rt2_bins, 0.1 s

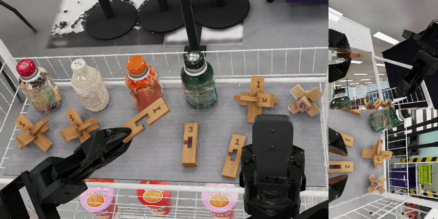R 543 -204 67, 82 -1 -58, -2 -100 -1, 36. L 504 25 167, 47 -82 33, 38 -15 -91, 8. Camera 151 -202 733, 56 24 -79, 14 -97 -19

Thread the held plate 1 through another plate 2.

0 129 128 126 127 128 128 159 128 129 129 127 128 126 255
